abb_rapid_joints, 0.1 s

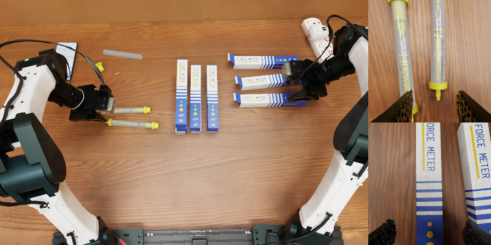R joints -17 132 112 -79 -28 -110, 417 -299 86, 1 49 -87, 100 0 1, 59. L joints 14 119 90 -70 23 112, 363 272 75, -4 -42 -91, -99 11 -1, 38. Camera 68 26 801, 34 0 -94, -3 -100 -1
T_ROB_R: MoveAbsJ [-16.9,132.0,112.2,-79.2,-27.6,-109.8], vmax, fine, tool0;
T_ROB_R: g_MoveTo 58.6;
T_ROB_L: MoveAbsJ [13.9,119.1,89.9,-69.5,23.4,112.2], vmax, fine, tool0;
T_ROB_L: g_MoveTo 37.7;

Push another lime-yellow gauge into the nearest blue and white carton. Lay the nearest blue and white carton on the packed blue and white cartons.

T_ROB_R: MoveAbsJ [-18.0,132.5,110.7,-77.8,-28.4,-110.4], vmax, fine, tool0;
T_ROB_R: g_MoveTo 59.7;
T_ROB_L: MoveAbsJ [13.9,119.3,86.9,-66.8,23.5,112.2], vmax, fine, tool0;
T_ROB_L: g_MoveTo 38.1;
